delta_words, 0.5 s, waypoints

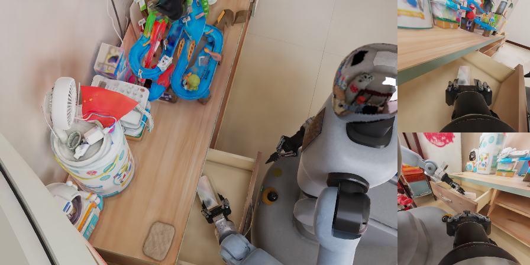R 258 1735 681, -77 47 -44, -49 0 87, 0. L 45 1776 554, -24 59 77, 89 -17 41, 59. Camera 1959, 0 91 42, 100 0 0

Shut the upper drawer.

R right 0 tipaway 0 L right 7 up 127 away 9 tipaway 9 ccw 9 tipleft 7 open 1
